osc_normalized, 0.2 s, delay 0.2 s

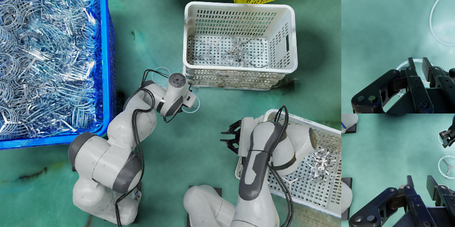R 290 -243 314, 6 64 -76, 100 -8 1, 27. L 476 -34 87, -3 1 -100, 96 29 -2, 18. Camera 162 -52 1317, 21 4 -98, 7 -100 -2

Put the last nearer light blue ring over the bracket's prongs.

[0.000, 0.000, 0.000, 0.000, 0.000, 0.000, 0.40, 0.033, 0.091, -0.088, -0.002, -0.003, 0.092, 0.59]
